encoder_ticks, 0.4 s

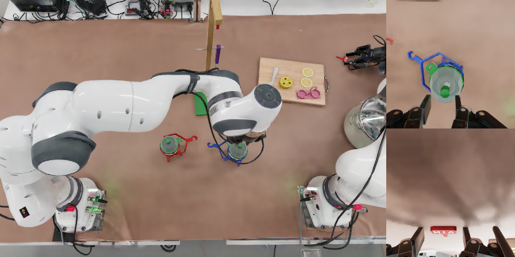R joints -32 71 -11 -52 61 98 54, 697 -798 12, 32 72 -62, -92 40 -1, 56. L joints -60 32 -21 -85 11 116 -87, 165 -154 210, -1 0 -100, 8 -100 0, 35. Camera -92 24 1045, 36 1 -93, 0 -100 -1
1689,2856,1926,1453,2746,3169,2661,56,1364,2411,1806,1080,2170,3366,1058,35

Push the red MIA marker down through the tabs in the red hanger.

1688,2851,1926,1447,2746,3166,2667,56,1366,2409,1806,1074,2170,3369,1062,35
